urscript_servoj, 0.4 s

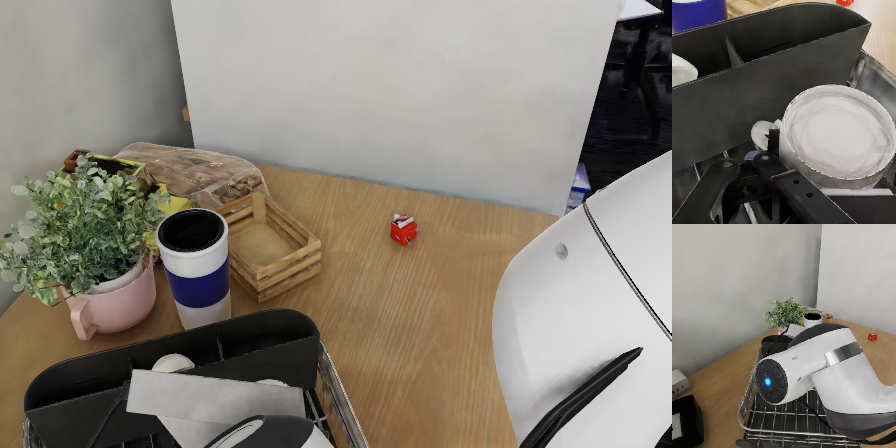R joints 33 51 -9 -82 -46 102 -48, 649 100 109, 8 -84 -54, -100 -10 0, 68. Camera 477 502 736, 19 -74 -64, -97 -25 0
servoj([0.5833, 0.8933, -0.1653, -1.4342, -0.7997, 1.7802, -0.8459])
rq_move(57)

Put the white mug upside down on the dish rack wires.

servoj([0.5839, 0.9163, -0.1675, -1.4227, -0.8030, 1.7918, -0.8296])
rq_move(175)
